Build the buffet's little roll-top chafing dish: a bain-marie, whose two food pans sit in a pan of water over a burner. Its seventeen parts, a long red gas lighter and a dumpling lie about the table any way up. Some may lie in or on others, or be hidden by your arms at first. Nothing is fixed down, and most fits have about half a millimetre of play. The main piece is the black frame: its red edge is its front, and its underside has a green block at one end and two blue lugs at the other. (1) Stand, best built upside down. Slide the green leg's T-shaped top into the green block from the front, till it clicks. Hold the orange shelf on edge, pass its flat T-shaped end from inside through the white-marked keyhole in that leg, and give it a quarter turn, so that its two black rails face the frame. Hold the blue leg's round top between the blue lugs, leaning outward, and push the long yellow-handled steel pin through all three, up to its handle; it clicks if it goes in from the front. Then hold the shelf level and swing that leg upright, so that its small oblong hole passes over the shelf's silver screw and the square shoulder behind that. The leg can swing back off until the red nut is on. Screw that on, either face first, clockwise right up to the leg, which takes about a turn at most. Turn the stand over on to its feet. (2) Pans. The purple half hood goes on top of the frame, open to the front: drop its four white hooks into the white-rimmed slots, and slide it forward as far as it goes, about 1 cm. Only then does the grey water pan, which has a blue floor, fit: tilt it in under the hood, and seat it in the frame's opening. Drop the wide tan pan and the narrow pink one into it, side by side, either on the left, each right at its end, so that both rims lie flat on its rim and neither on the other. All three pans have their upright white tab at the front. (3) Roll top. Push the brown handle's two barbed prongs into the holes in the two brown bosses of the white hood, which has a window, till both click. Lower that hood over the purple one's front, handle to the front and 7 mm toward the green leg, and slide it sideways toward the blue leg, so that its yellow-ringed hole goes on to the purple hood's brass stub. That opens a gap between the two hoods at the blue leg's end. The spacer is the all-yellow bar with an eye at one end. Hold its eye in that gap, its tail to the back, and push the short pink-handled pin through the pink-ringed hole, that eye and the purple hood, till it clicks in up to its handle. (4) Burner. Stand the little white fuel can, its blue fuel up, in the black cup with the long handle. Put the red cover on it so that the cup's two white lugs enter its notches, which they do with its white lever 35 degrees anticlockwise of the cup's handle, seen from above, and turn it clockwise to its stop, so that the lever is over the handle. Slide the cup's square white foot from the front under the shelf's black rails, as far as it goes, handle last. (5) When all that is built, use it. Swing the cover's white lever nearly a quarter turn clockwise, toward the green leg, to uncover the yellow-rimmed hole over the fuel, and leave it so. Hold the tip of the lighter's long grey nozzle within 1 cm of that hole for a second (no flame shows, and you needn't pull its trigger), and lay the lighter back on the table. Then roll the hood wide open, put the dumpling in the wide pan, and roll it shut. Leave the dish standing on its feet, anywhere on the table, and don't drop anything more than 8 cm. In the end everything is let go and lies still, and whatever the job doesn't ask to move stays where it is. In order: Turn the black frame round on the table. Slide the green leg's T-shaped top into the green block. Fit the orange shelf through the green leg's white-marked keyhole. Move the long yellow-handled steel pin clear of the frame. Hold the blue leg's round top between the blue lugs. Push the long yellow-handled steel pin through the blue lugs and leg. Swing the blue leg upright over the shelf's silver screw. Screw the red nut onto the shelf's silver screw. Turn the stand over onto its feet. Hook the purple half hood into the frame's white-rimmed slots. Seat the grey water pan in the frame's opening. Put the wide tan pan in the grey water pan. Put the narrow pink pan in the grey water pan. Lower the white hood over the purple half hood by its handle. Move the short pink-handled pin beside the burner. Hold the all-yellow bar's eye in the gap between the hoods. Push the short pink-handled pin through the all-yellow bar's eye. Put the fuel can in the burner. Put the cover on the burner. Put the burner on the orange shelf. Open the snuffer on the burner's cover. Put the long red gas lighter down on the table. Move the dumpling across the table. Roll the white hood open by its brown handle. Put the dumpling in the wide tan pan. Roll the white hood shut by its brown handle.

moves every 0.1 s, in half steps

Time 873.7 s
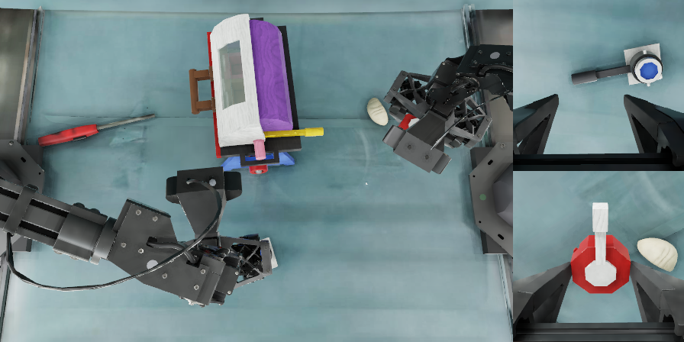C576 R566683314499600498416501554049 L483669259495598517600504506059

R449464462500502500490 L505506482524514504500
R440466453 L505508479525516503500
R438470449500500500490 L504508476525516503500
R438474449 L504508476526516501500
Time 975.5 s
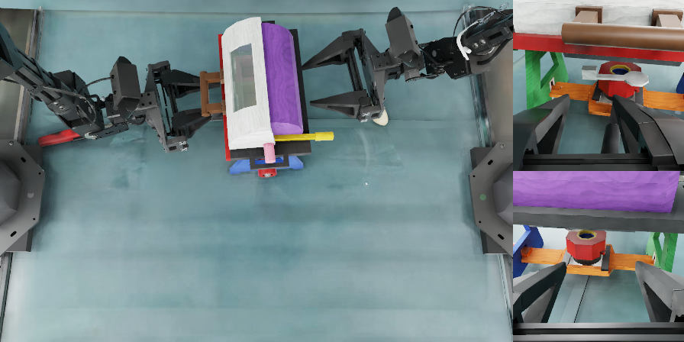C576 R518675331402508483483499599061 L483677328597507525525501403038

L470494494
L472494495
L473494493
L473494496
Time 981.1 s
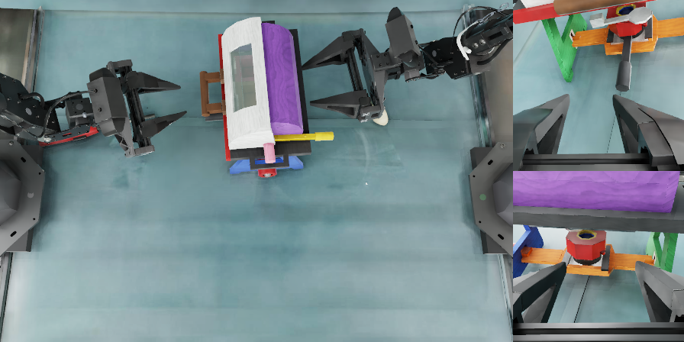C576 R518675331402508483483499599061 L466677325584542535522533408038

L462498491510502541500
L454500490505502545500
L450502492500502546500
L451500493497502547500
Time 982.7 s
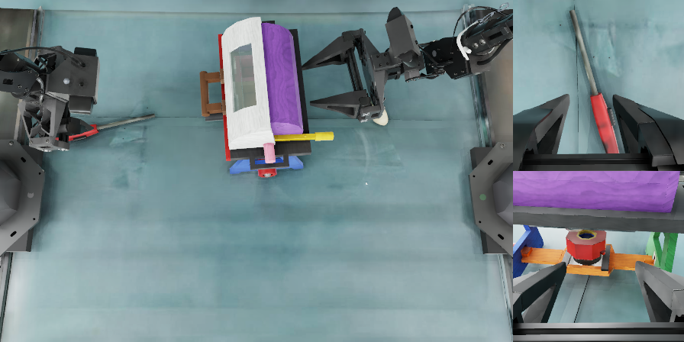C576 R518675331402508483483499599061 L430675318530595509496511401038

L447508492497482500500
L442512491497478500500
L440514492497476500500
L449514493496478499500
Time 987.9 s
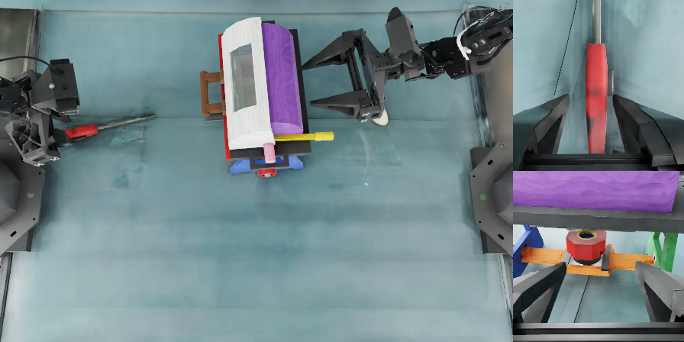C576 R518675331402508483483499599061 L414693318523597508524503403038

L488512482
L489512480
L495506489
L503498500
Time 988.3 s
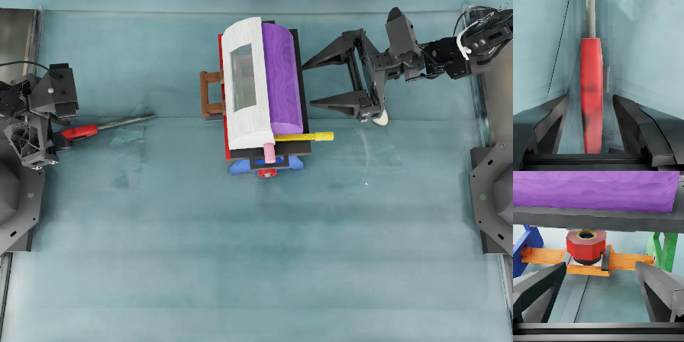C576 R518675331402508483483499599061 L414694316523597508523502403038

hold
hold
hold
hold
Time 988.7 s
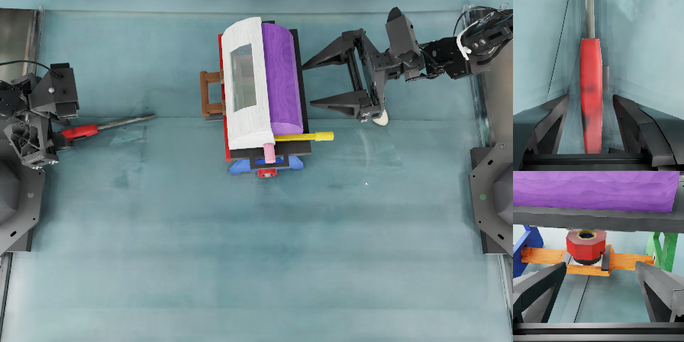C576 R518675331402508483483499599061 L414693316523597507522502403038

hold
hold
hold
L500500500501500498461
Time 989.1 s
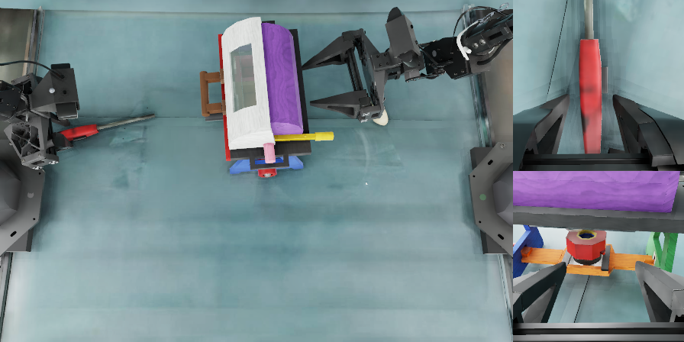C576 R518675331402508483483499599061 L414693316523597507522502402038

L499498502501498498461
L498500499500498500475
L498500499500500500482
L498500499500500500482
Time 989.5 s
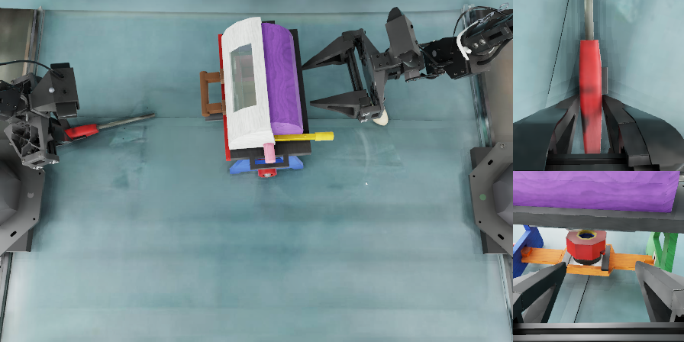C576 R518675331402508483483499599061 L414693316523597507522502403018

L498500499500500500482
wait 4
L500478500
L498458499
L508428503500504507490
L515408506501508513490
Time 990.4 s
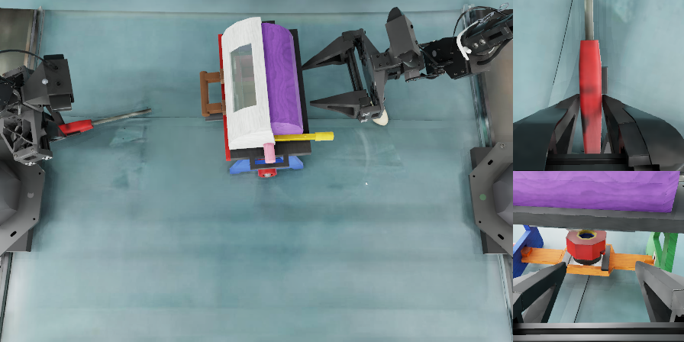C576 R518675331402508483483499599061 L414685316521598506522502403018

L529392508499514519490
L536386511498518523490
L551390511499518526490
L561394514498516528490
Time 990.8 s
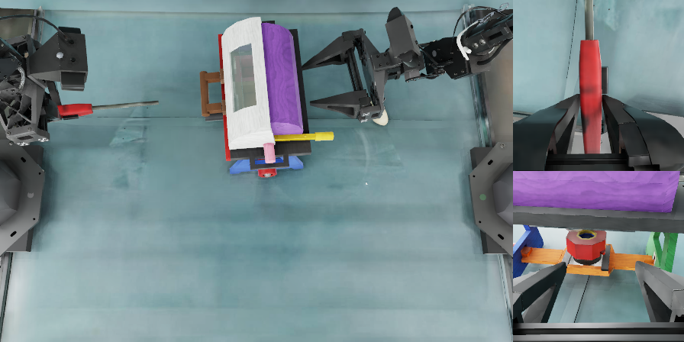C576 R518675331402508483483499599061 L421666317507600503513502401018

L570418512498514523490
L571440513500512522490
L570454512500510517490
L572472512500510514490
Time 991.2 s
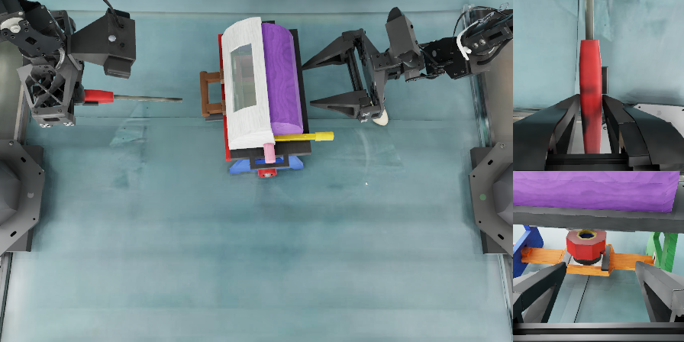C576 R518675331402508483483499599061 L434656319494600501505502400018

L574486510499508512490
L556494507500504507490
L547498506
L541502507
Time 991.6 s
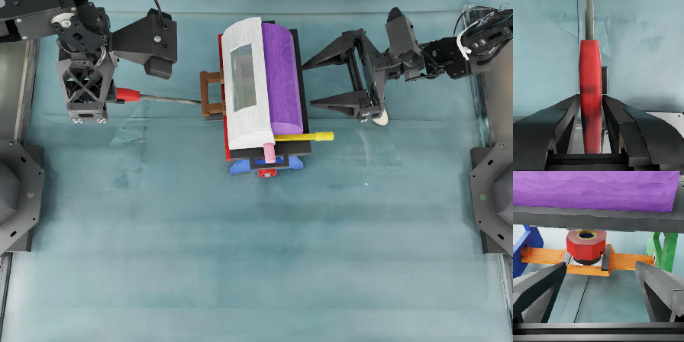C576 R518675331402508483483499599061 L443656320489599500502501400018

L539506508
L528502505
L524500504
L524498504
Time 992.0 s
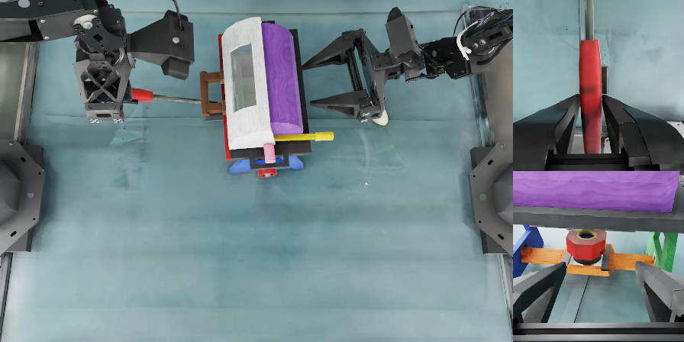C576 R518675331402508483483499599061 L447657320488599500502501400018

L524498504
L522498503
L522498503
L522496503
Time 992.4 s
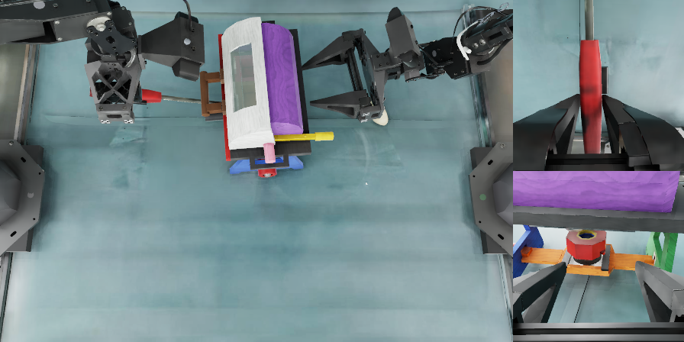C576 R518675331402508483483499599061 L450659320488599500502501400018

L521496505
L512494504
L509492501
L506492502
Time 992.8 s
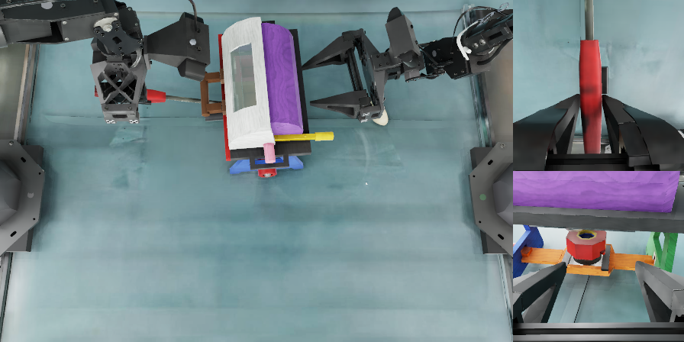C576 R518675331402508483483499599061 L452659320488599500502501400018

L506492502
L507492505
L507492505
L503494502
L504494501
L503494502
L503494502
L503494502
L503494502
L502496501
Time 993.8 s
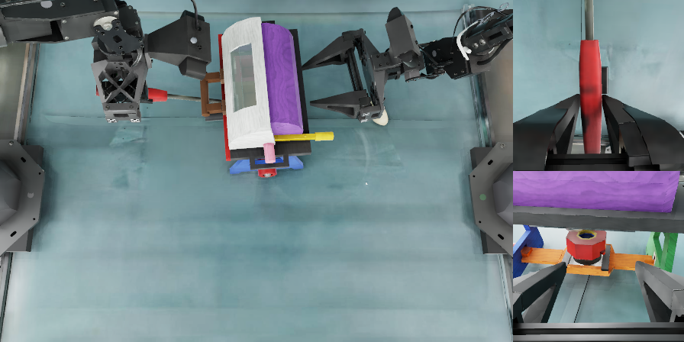C576 R518675331402508483483499599061 L452659321489599501503501400018

L502496501
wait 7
L507502500
L516506501
L523508502
L526514501499500504490
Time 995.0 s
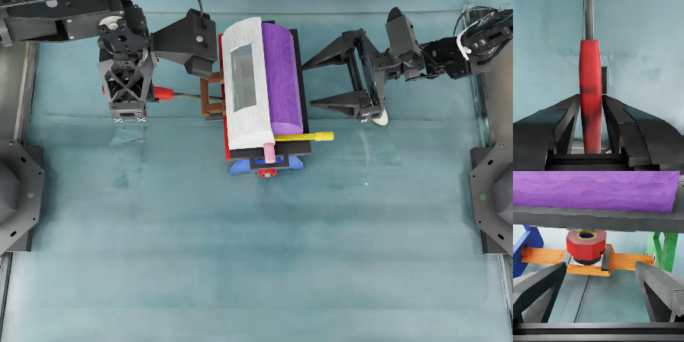C576 R518675331402508483483499599061 L455658321490600502503502400018

L526516501
L524516500
L523516502
L523516502
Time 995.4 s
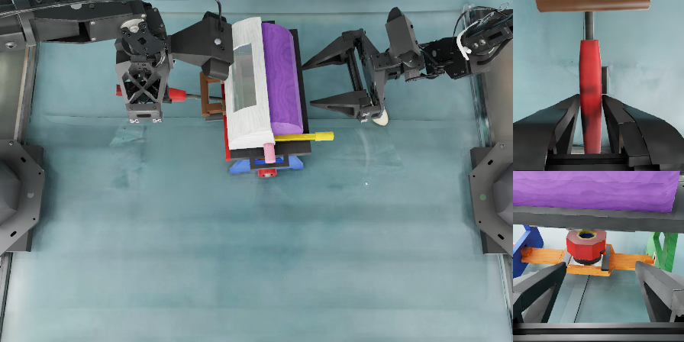C576 R518675331402508483483499599061 L460660321489599502503502400018

L514512500
L514512500498502503490
L514512500
L514512500
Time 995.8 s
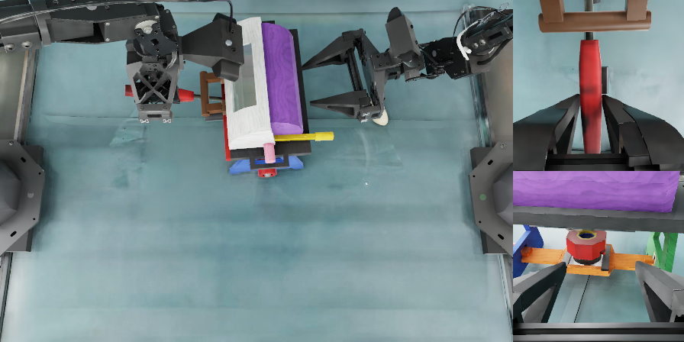C576 R518675331402508483483499599061 L462661322489599501502502400019

L513512499498500506490
L514512498500500507490
L516512499499500509490
L510510500498500506490
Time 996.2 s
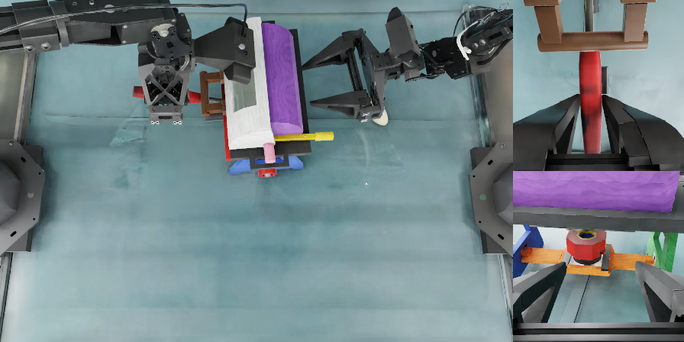C576 R518675331402508483483499599061 L465662321486599501502501400019

L503508500
L500506500
L498506499
L497504500
L499504502
L499504502
L500506500
L497506500
L497506500
L497506500
L497506500
L497506500
L497506500
L497508500
L497510500
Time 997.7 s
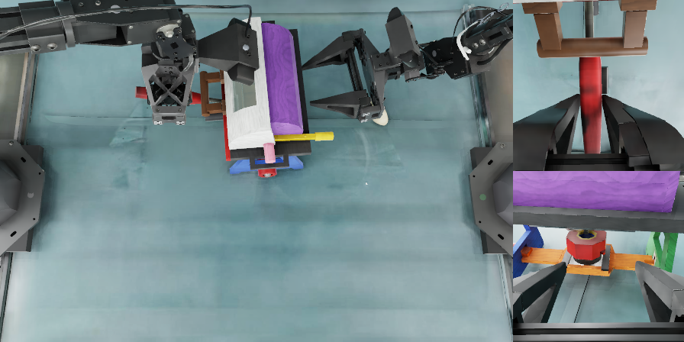C576 R518675331402508483483499599061 L466663321485599501502501400019

L497510500
L497510500
L494508501
L493506500
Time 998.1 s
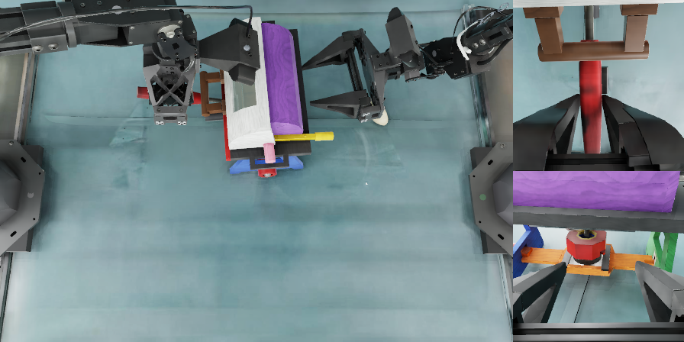C576 R518675331402508483483499599061 L466663322486599501502501400019

L493506500
L493506500
L493506500
L493506500
L493506500
L493506500
L493506500
L493506500
L493506500
L494504501
L494504501
L494506501
L494506501
L494504501
L494504501
L494504501
L494504501
L494504501
L494504501
L494504501
L496504499
L497502500
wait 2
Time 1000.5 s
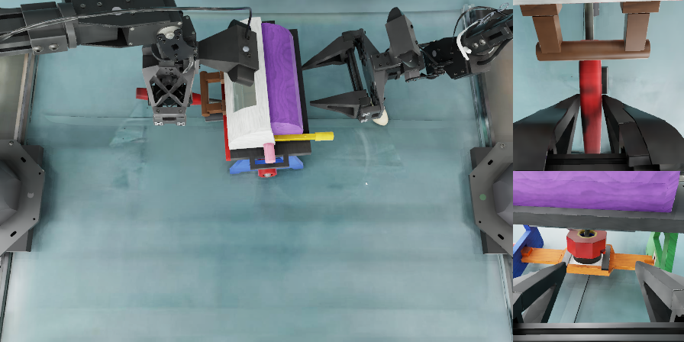C576 R518675331402508483483499599061 L466664322485599501502501400019

hold
hold
hold
hold
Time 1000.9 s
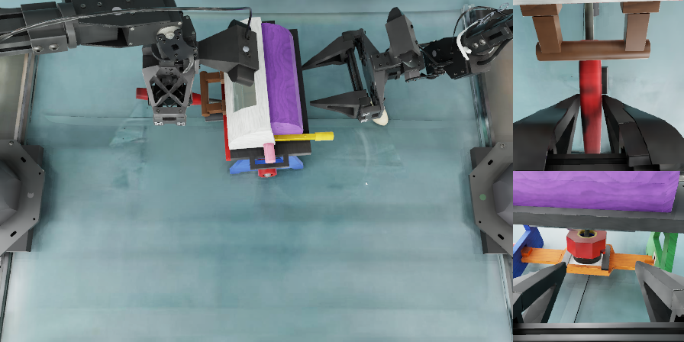C576 R518675331402508483483499599061 L466664322485599501502501400019

hold
hold
hold
hold
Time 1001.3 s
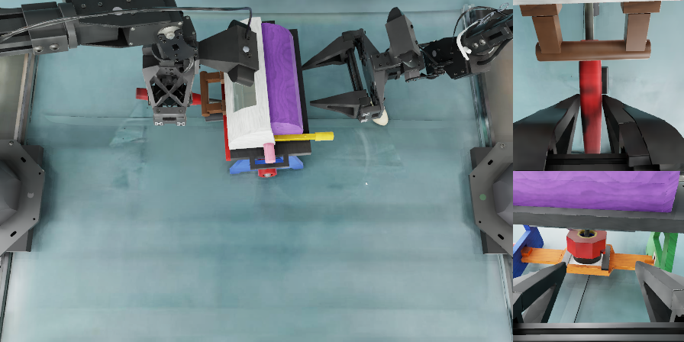C576 R518675331402508483483499599061 L466664322485599501502501400019

hold
hold
hold
hold
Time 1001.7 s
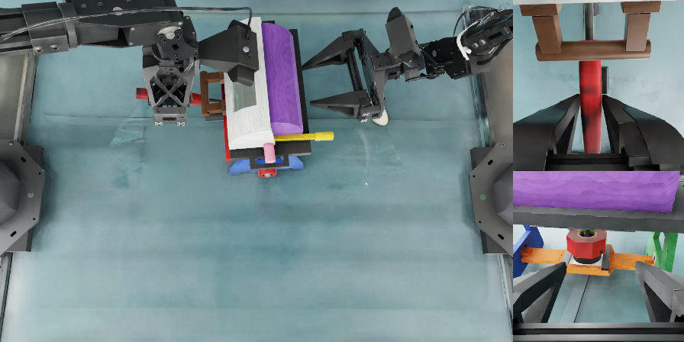C576 R518675331402508483483499599061 L466664322485599501502501400018

hold
L500498500
L500496500
L500494500
L500492500
L500492500
L503492500
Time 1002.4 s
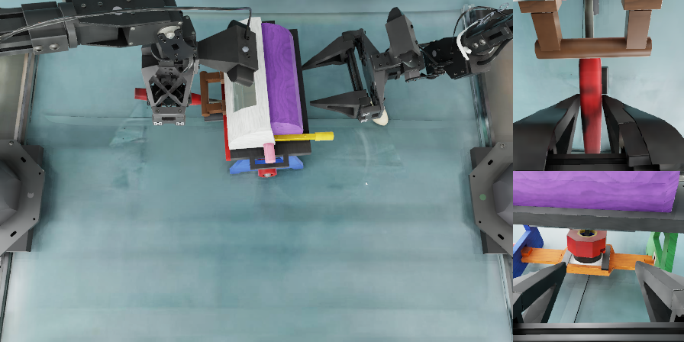C576 R518675331402508483483499599061 L465664321484599500502501400019

L504492501
L504492501
L504492501
L504492501
L504492501
L504492501
L504492501
L504492501
L504492501
L504492501
L504494501
L504492501
L504494501
L504494501
L504494501
L504494501
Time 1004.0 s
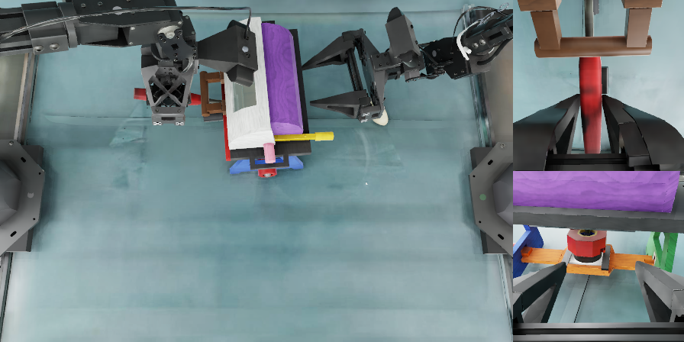C576 R518675331402508483483499599061 L465664321484599500502501400019

L504494501
L504494501
L504494501
L504494501
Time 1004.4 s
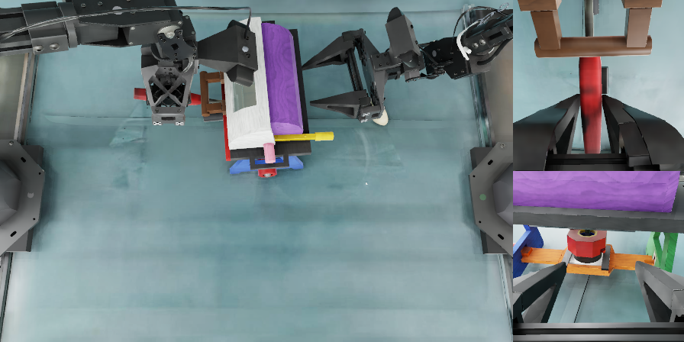C576 R518675331402508483483499599061 L465664321483599500502501400019

L504494501
L504494501
L504494501
L504494501
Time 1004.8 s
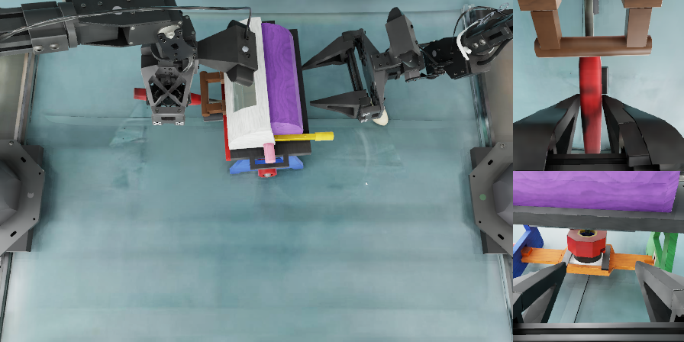C576 R518675331402508483483499599061 L465664321483599500502501400019

L504494501
L503494500
L503496500
hold
L504496501
L507496500
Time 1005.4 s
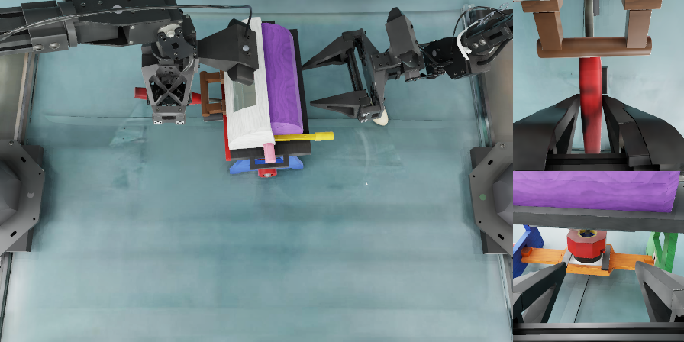C576 R518675331402508483483499599061 L465664322484599500502501400019

L508498499
L508498499
L507502497
L505504496
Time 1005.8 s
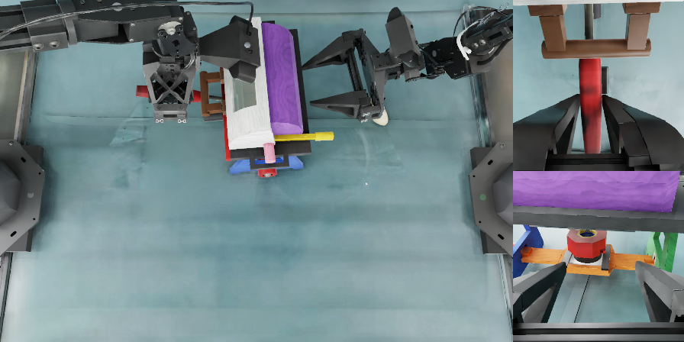C576 R518675331402508483483499599061 L466663322485599501502501400019

L502506497
L502506497
L502506497
L502506497
L502506497
L502506497
L504504498
hold
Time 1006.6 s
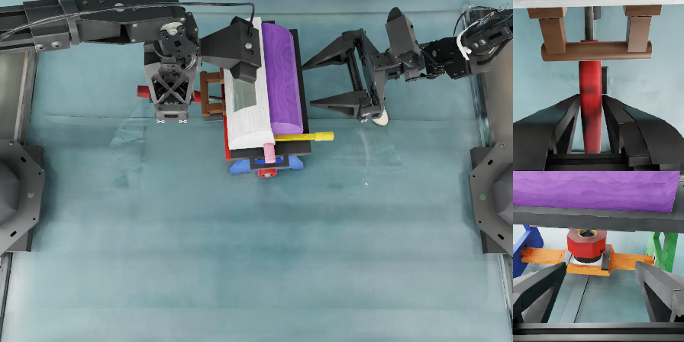C576 R518675331402508483483499599061 L466663322485599501502501400019

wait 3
L498502496
L497504498
L497504498
L497504498
L496504499
L494504498
L494504498
L494504498
L494504498
L494504498
L494504498
L494504498
L494504498
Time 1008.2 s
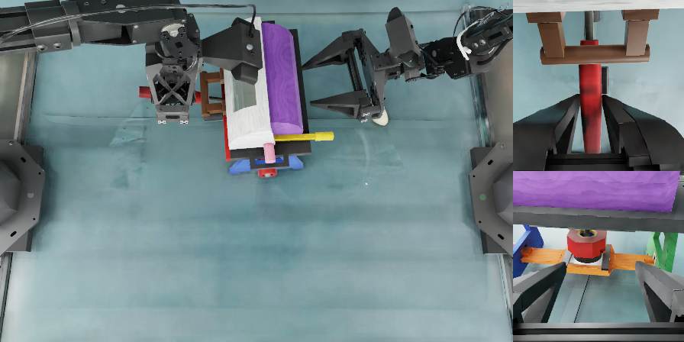C576 R518675331402508483483499599061 L467663322485599501502501400019

L497502498
hold
hold
L496502499
L494504498
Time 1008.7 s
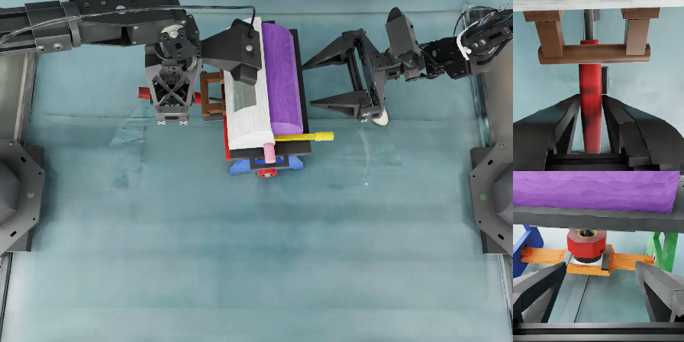C576 R518675331402508483483499599061 L466664322484599501502501400019

L496504499
L497504500
L502502501
L503502500
